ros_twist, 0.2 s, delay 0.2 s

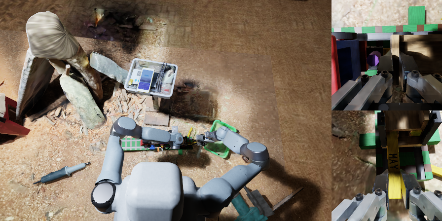R 387 -235 98, -4 59 -81, 100 3 -3, 15. L 404 -80 122, 24 1 -97, 3 -100 0, 8. Camera 25 -30 1568, 40 1 -92, 3 -100 0

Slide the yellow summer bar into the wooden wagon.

right_twist: {linear: {x: 0.001, y: 0.000, z: -0.003}, angular: {x: 0.00, y: 0.00, z: 0.00}}
right_gripper: {position: 0.012}
left_twist: {linear: {x: 0.000, y: 0.000, z: 0.000}, angular: {x: 0.00, y: 0.00, z: 0.00}}
left_gripper: {position: 0.000}
